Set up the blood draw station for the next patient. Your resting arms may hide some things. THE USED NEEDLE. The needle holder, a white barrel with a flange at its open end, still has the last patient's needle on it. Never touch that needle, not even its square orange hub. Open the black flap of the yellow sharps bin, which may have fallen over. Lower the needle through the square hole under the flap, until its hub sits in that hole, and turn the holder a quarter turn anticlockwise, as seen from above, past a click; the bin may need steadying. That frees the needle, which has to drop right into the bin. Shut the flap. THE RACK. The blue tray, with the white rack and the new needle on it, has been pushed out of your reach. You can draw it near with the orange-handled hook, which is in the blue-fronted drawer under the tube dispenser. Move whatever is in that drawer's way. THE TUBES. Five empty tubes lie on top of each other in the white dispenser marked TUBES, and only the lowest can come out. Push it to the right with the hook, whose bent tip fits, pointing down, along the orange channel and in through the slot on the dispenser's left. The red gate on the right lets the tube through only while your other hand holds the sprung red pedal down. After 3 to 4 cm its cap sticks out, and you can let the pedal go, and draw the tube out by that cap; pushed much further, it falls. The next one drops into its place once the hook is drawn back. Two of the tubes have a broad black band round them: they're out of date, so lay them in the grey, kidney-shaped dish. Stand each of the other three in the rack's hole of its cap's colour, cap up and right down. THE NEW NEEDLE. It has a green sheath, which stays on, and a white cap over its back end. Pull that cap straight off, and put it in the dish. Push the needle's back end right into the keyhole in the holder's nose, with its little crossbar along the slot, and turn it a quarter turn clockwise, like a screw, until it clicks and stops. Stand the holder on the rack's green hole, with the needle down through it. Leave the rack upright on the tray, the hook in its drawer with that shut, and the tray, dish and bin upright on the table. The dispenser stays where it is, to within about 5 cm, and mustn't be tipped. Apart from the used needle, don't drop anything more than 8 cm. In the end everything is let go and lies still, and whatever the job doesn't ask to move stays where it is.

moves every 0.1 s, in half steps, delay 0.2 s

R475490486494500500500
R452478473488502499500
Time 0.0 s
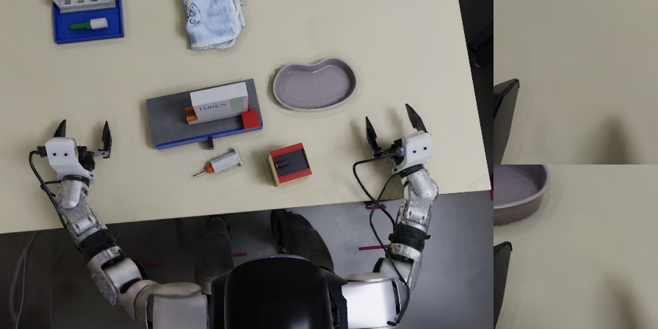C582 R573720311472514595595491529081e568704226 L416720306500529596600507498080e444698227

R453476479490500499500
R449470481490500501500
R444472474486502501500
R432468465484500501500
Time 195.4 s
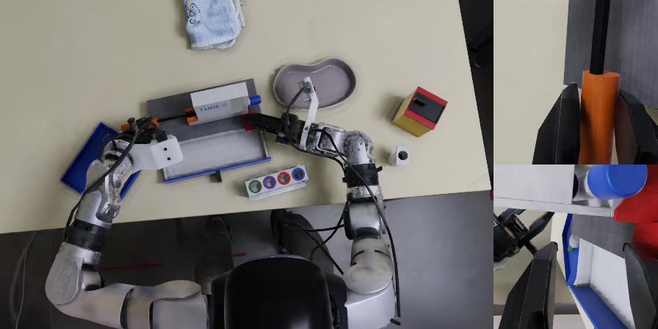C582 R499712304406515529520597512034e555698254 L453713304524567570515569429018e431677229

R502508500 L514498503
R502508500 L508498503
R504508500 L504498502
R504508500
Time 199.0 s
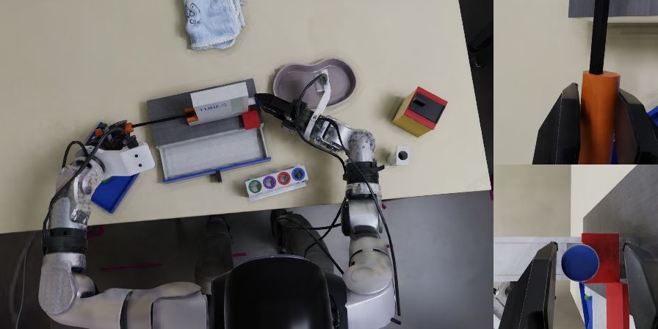C582 R504711315412511546513599501034e553698255 L440712302524567571514570430018e430674225

R498492500
R498492500
R498492500
R498492500
R498492500
R498494500
R498496500
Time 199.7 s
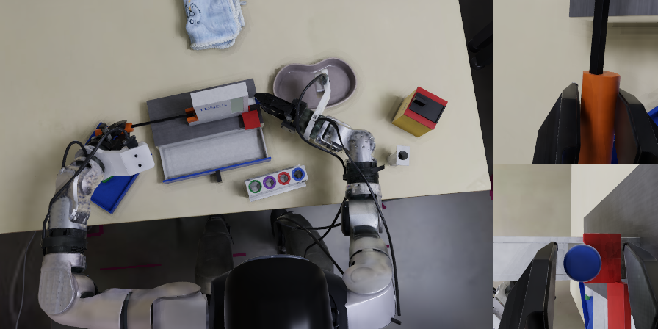C582 R504710315412511546513599501034e553698255 L440712301524567571514570430018e430674225

hold
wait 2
R500498500500500502467
R500498500500500502467
R500498502500500502482
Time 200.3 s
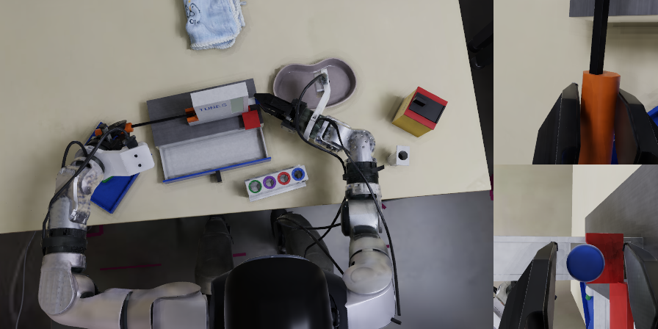C582 R504710314412510546512599502019e553698255 L440712301524567571514570430018e430674225

R500500502500500500485
R500500500500500500485
R500500500500500500485
hold
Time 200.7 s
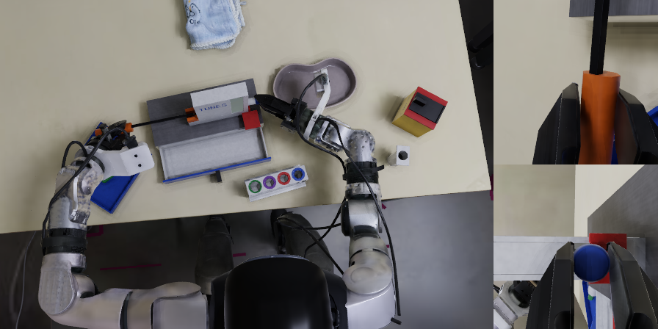C582 R504710314412509546512599502016e553698255 L440712301524567571514570430018e430674225

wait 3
R516500505
R530498508500500504490
R542500509498500506490
R542500509497502508490
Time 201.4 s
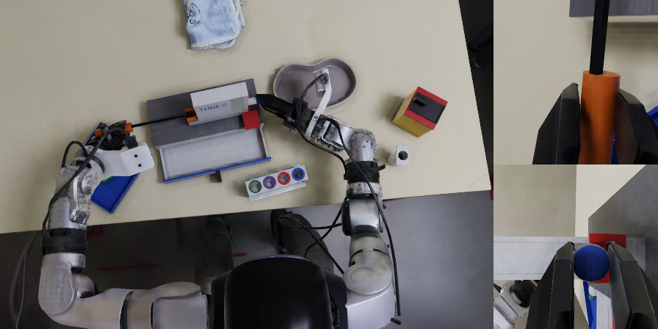C582 R506709315411508546510599502016e554697256 L440712301524567571514570430018e430674225

R538500508498502506490
R524500506
R522500505500500502490
R522500507
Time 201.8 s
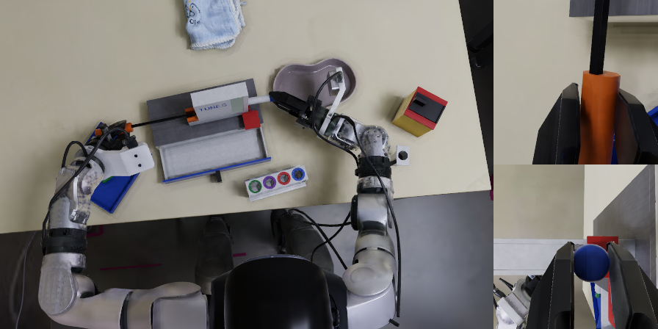C582 R512709316411506546506600501016e557694258 L440712301524567571514570430018e430674225

R524500508500500502490
R522500505
R522500505500502502490
R520502505
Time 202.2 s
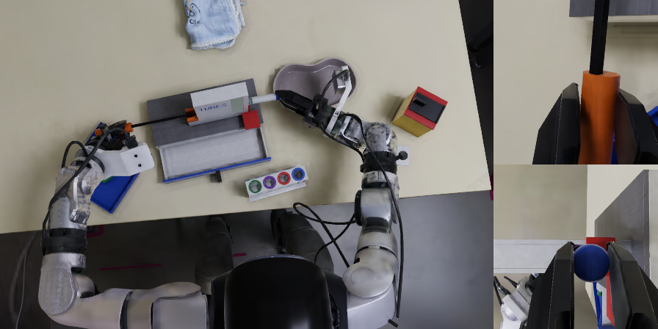C582 R515709317411503546504600501016e558691260 L440712301524567571514570430018e430674225

R518504503498500500490
R514504503
R508506501
R506506500
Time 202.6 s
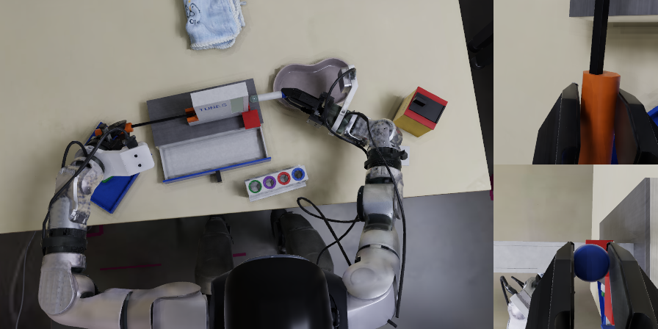C582 R517708317411502546503600501016e559689261 L440712301524567571514570430018e430674225

R506502502
R506502502
R506502502
R504502502
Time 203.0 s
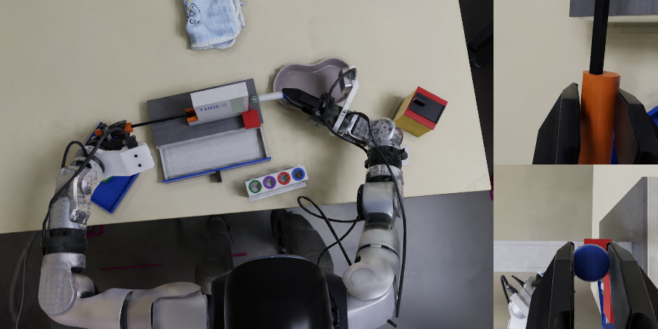C582 R517709317411502546503600500016e559688262 L440712301524567571514570430018e430674225

R504500502
R504500502
R504500502
R506500502
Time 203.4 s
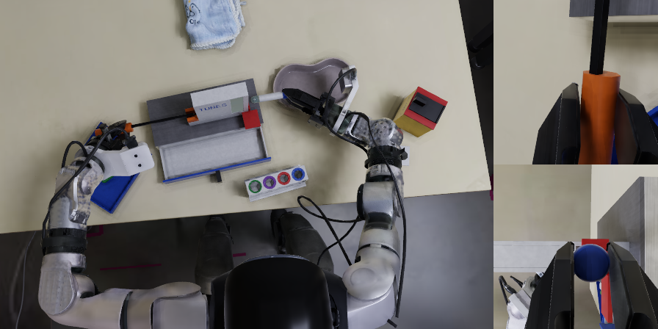C582 R517709317411503546503600500016e559688262 L440712301524567571514570430018e430674225

R506500502
R504502500
R504500502
R504498502
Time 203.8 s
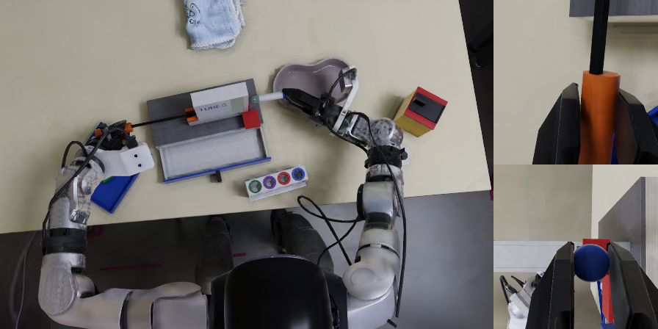C582 R518709317411503546503600500016e559688262 L440712301524567571514570430018e430674225

R504498502
R504498502
R504498502
R504496502
R504498502
R506496502
R506498502
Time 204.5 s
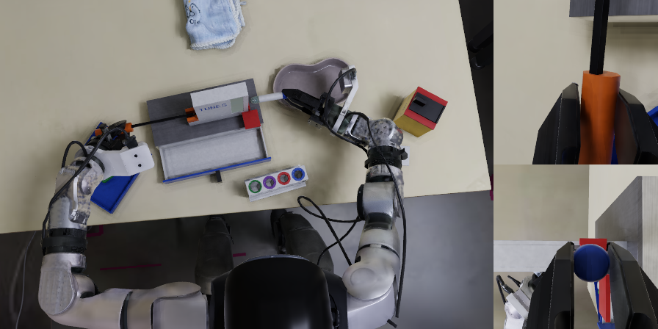C582 R517709317411503546504600500016e559688262 L440712301524567571514570430018e430674225

R506500502
R504500502
R504500502
R504500502
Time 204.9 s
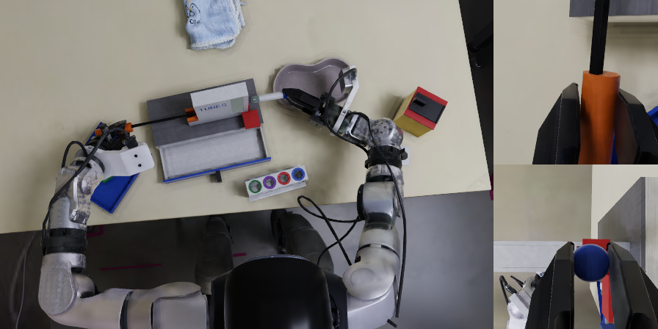C582 R518709317411502546503600500016e559688262 L440712301524567571514570430018e430674225

hold
R504500502
R510492495507498490490
R517482487513494483490
R524466477522490477490
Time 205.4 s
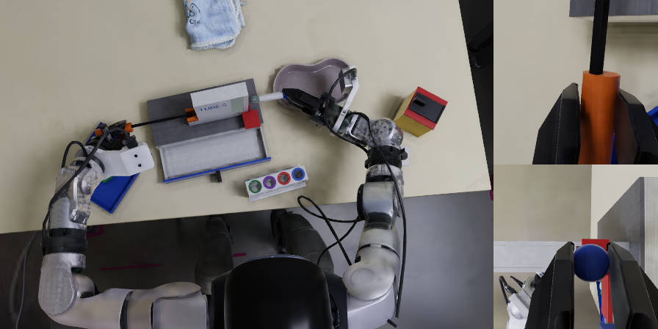C582 R518709317411504546504600500016e559688261 L440712301524567571514570430018e430674225

R526456476526488474490
R526454474528486470490
R526456474528486470490
R526458472526486470490
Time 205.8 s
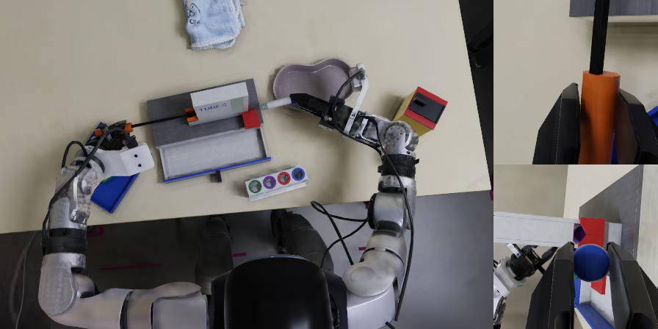C582 R522704313410514540521597515017e566690257 L440712301524567571514570430018e430674225

R528460470526488470490
R530460470526488470490
R530462472526488470490
R530462472526486470490
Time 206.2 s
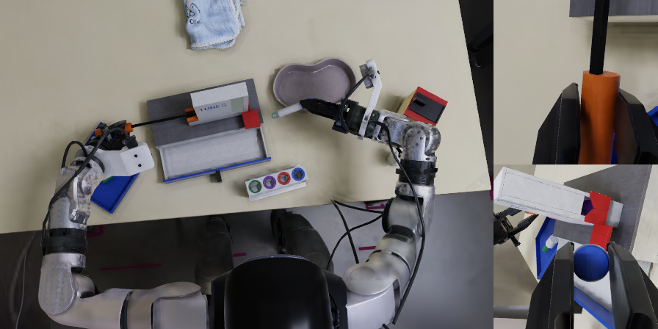C582 R526699308410524536536588530017e571687254 L440712301524567571514570430018e430674225

R530462472526488470490
R532464472526488468490
R532464474526488468490e539450479
R528470476526486470490e537448478
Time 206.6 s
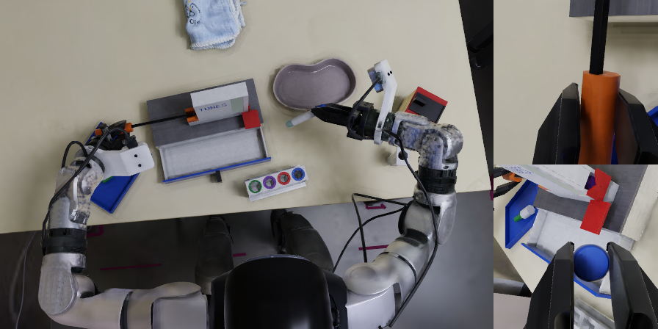C582 R531691302413537532549572549017e578681251 L440712301524567571514570430018e430674225

R514476473526482474490
R500488472524476477490
R498498476524476475490
R494506476524474477490
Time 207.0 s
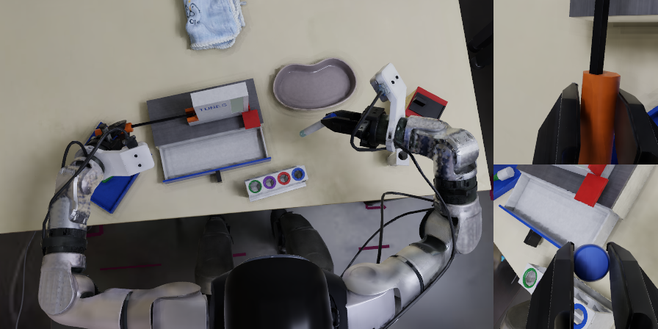C582 R534687296416548527552555565017e582674249 L440712301524567571514570430018e430674225

R494506476524472477490
R493506478524472477490
R493508478524474477490
R491508477524474477490
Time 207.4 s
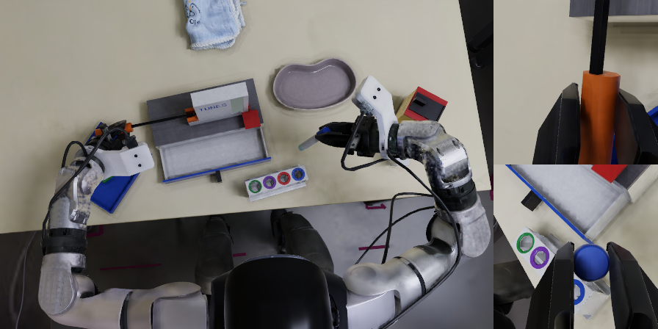C582 R531689290419556516544540581017e584671248 L440712301524567571514570430018e430674225

R491508477526472478490
R493508480526472478490
R493508480524474477490
R499504492517486485490
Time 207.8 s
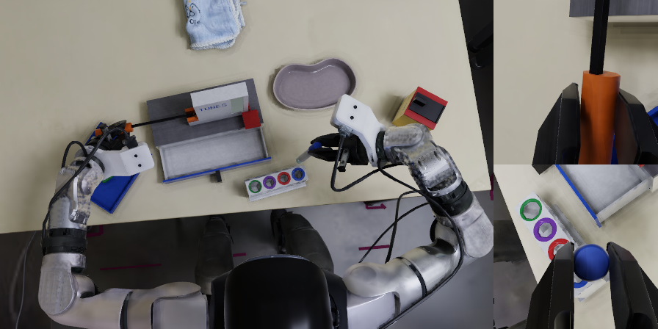C582 R528691284423563509532526591017e584669247 L440712301524567571514570430018e430674225

R500504496515488487490
R500502496517488487490
R500502496517486487490
R502500502513494491490
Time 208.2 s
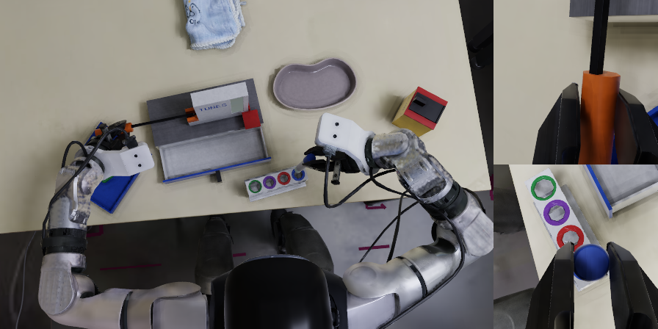C582 R526692279429570503518514597017e584668248 L440712301524567571514570430018e430674225

R504500504511496493490
R502500504512494493490
R502502502513492491490
R500500502515492491490
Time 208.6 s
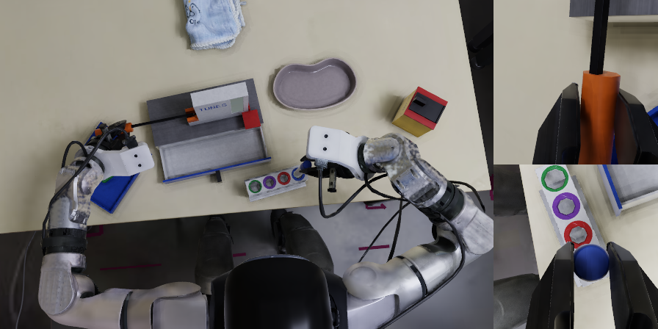C582 R525693277432574500510509599017e584667249 L440712301524567571514570430018e430674225

R502500504513494491490
R503498510510500495490
R507498514506504498490
R507496516504506500490
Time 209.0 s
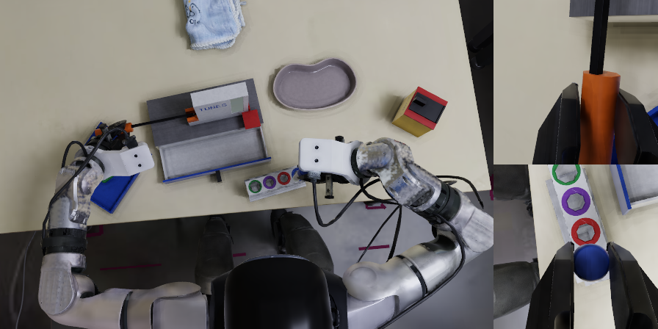C582 R524694275436577499503503600017e583666249 L440712301524567571514570430018e430674225

R507496516504508500490
R507496516506508500490
R507494516506508500490
R507494516504506500490
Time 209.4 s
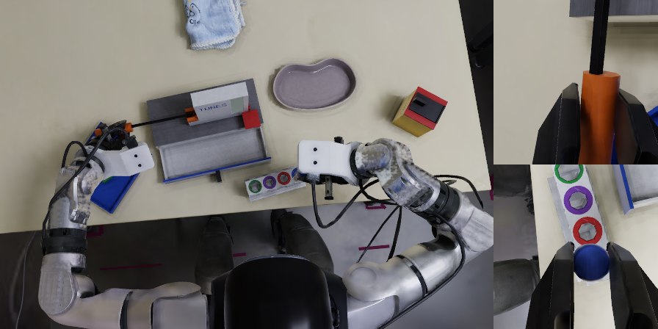C582 R524694274436577499502503600017e583666250 L440712301524567571514570430018e430674225

R507494516504506500490
R507494516504506500490
R507494516506508500490
R507494518506508500490
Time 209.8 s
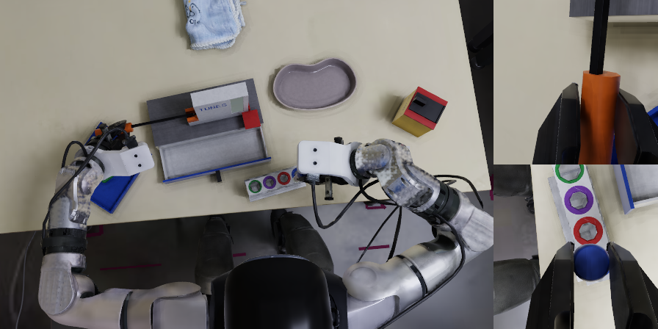C582 R524694274436577498502503600017e583666250 L440712301524567571514570430018e430674225

R507494518504508500490
R507494516504508500490
R507496516504506500490
R505496516504506500490
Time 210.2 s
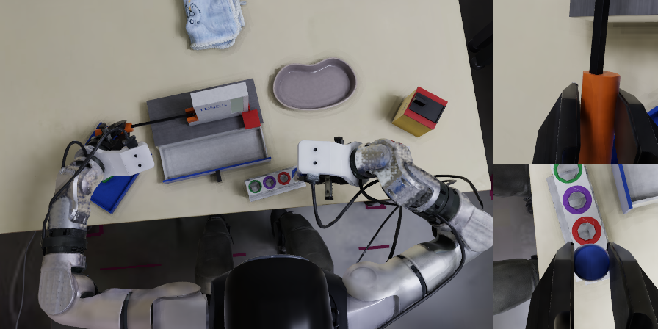C582 R524694274436577499502503600017e583666250 L440712301524567571514570430018e430674225

R505496516504506500490
R505494516506508500490
R507494516506508500490
R507494516504508502490
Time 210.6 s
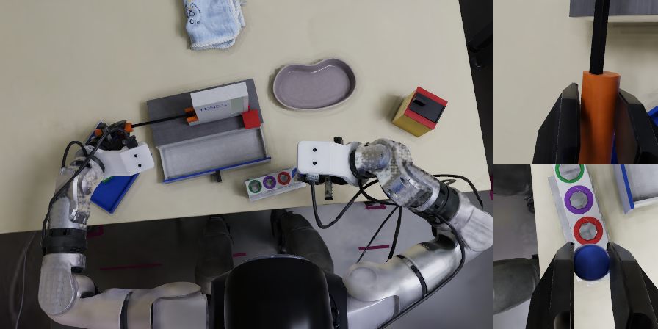C582 R524694274437577499502503600017e583666250 L440712301524567571514570430018e430674225

R507494516504506502490
R507494518504506502490
R507494516504506500490
R507494518506508500490
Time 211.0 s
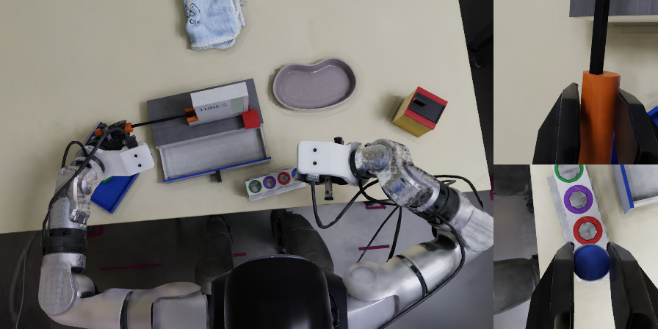C582 R524694274436577499502503600017e583666250 L440712301524567571514570430018e430674225

R507494518506508500490
R507494518506508500490
R507494518504508500490
R507494518504508500490
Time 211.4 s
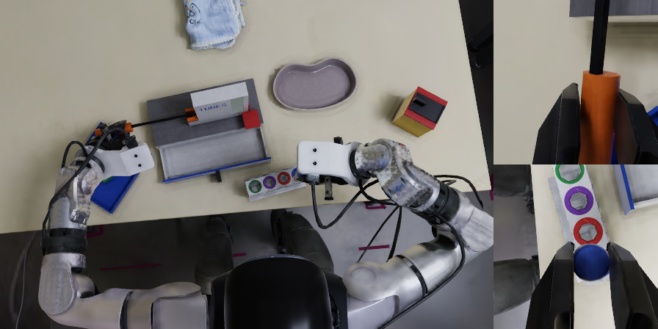C582 R523694274436577499502503600017e583666250 L440712301524567571514570430018e430674225

R512498527506516500490
R516500535508522501490
R514498533508520501490
R512502527506518500490
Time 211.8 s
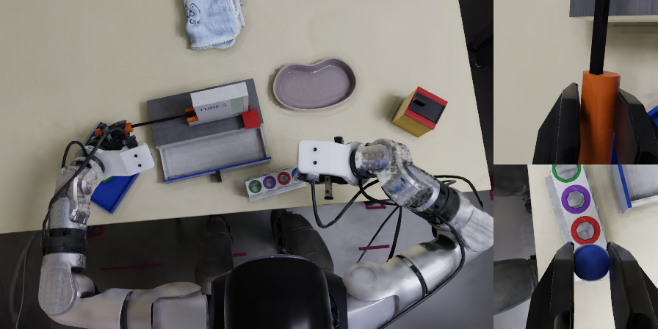C582 R524694275436577501504502600017e583666249 L440712301524567571514570430018e430674225

R511508523504518502490
R509508519504516502490
R505500516504512502490
R505494514504508500490
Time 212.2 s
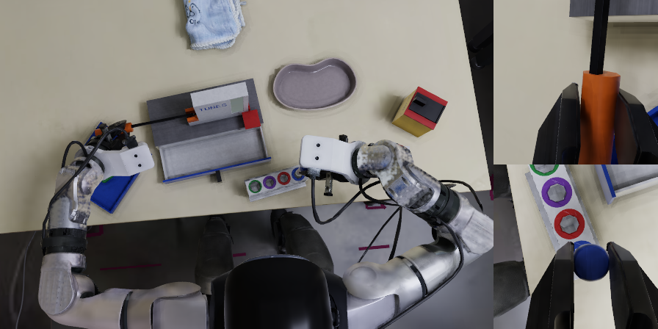C582 R525697278437577507513501599017e584668248 L440712301524567571514570430018e430674225

R503496508502504500490
R502498504502502500490
R500500500500500502490
hold
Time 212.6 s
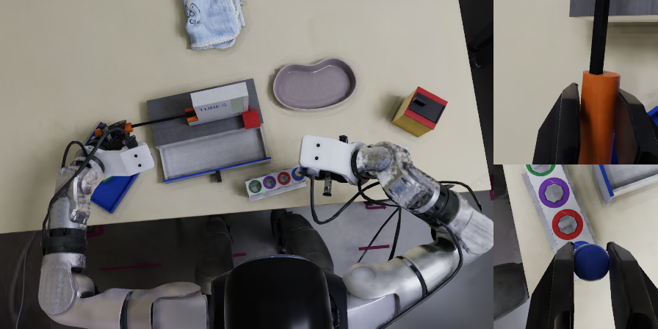C582 R525697277437577507513501599017e584668248 L440712301524567571514570430018e430674225

R502498506
R503496510
R503496512
R505496512504506500490
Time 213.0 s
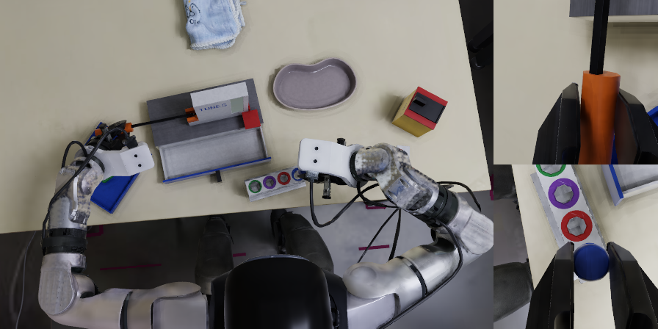C582 R524697276437577505511502599017e584668248 L440712301524567571514570430018e430674225

R505496512504506500490
R505496512502506500490
R507496514502506500490
R507496514502506500490
R507496514504506500490
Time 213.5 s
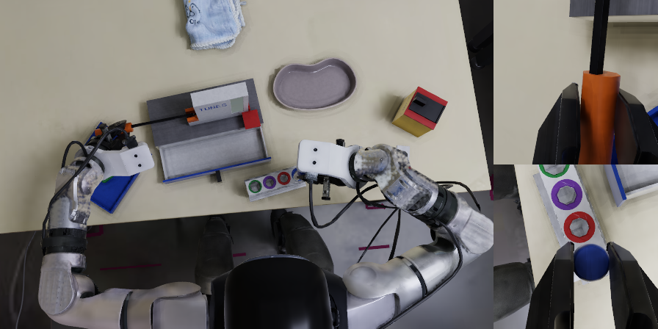C582 R524697275437577505510502599017e584668248 L440712301524567571514570430018e430674225

R505494516504506500490
R507494516504506502490
R507494516504508502490
R507494516504508500490
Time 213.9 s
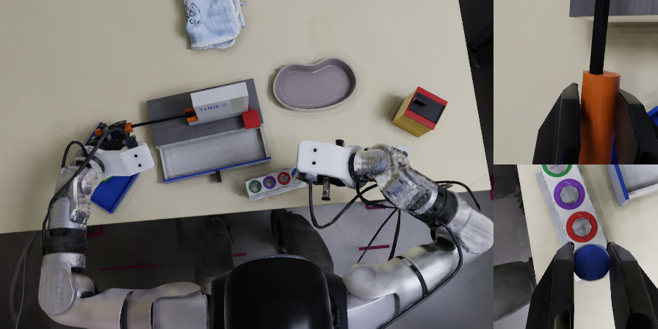C582 R524697275437577504509503600017e584668248 L440712301524567571514570430018e430674225

R507492518506508500490
R507494516504506500490
R507496514504506500490
R507496516504506500490
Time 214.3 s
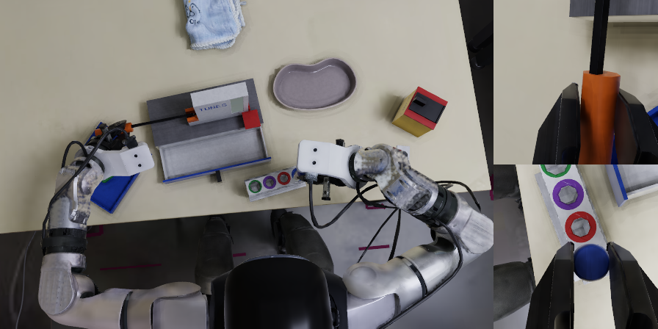C582 R524697275437577504510502599017e584668248 L440712301524567571514570430018e430674225

R505496516504508500490
R507496516504508500490
R507494516504508500490
R507494516504506502490
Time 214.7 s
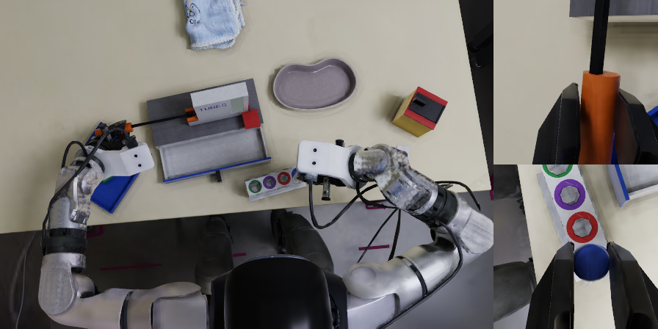C582 R524698275437577504510503599017e584668248 L440712301524567571514570430018e430674225

R507494516504506502490
R507494516504506500490
R507494516504508500490
R509494517504508500490
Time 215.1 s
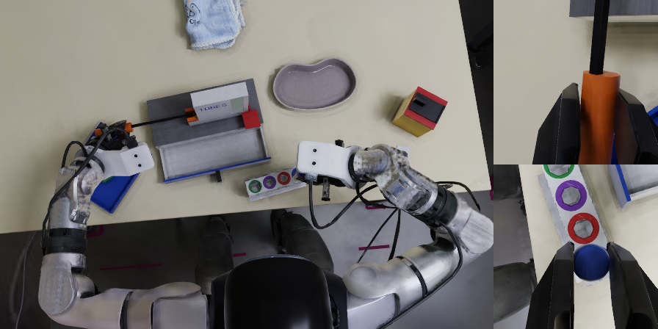C582 R524698275436577503509503600017e584668248 L440712301524567571514570430018e430674225

R509496517504508500490
R507494516504508500490
R507494516504508500490
R507494516504508500490
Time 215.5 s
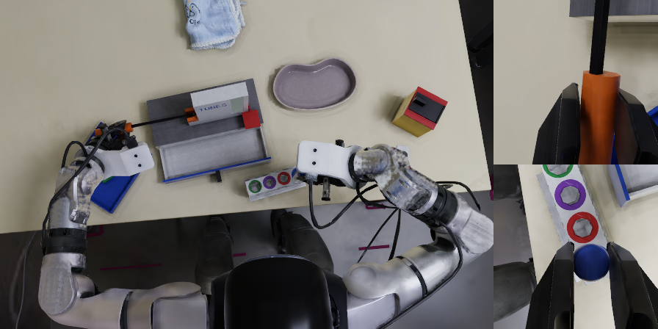C582 R524698275437577504509503600017e584668248 L440712302524567571514570430018e430674225

R507494516504506502490
R507494516504506502490
R508492525508510503490
R512492531508514501490
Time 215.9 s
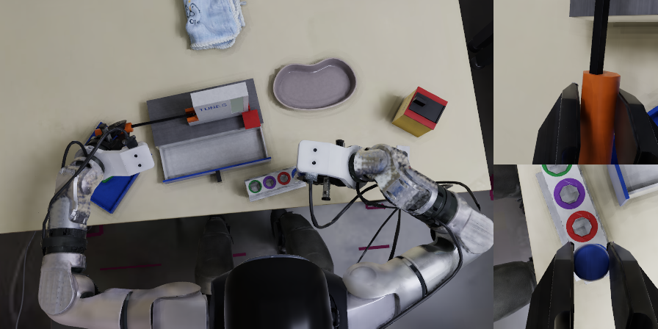C582 R524698275436577503509503600017e584668248 L440712302524567571514570430018e430674225

R512492533510514501490
R512492529508512501490
R510492525506510500490
R511494521506508500490
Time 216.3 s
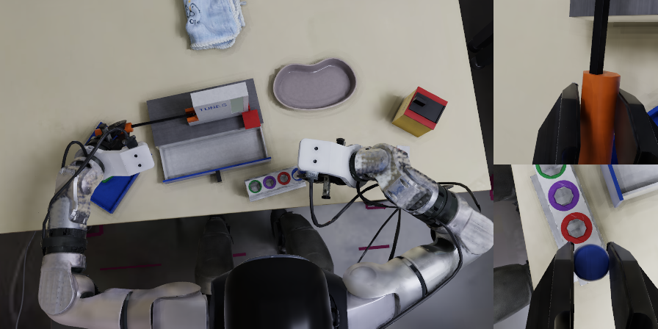C582 R524697276436577506511502599017e584668248 L440712302524567571514570430018e430674225

R509494521506508500490
R507496514504506500490
R505498508502504500490
R504500502500502500490
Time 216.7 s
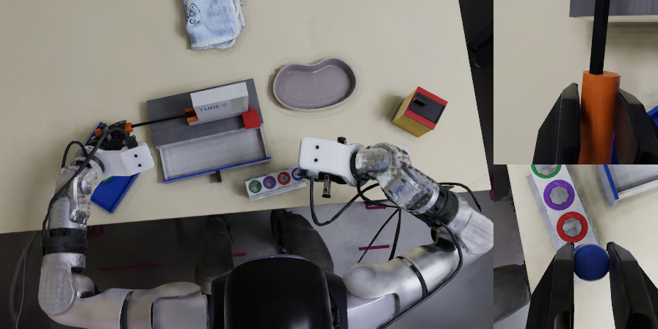C582 R524697277436577507512501599017e584668248 L440712302524567571514570430018e430674225

R504500504
R505500508
R505498512
R505498512
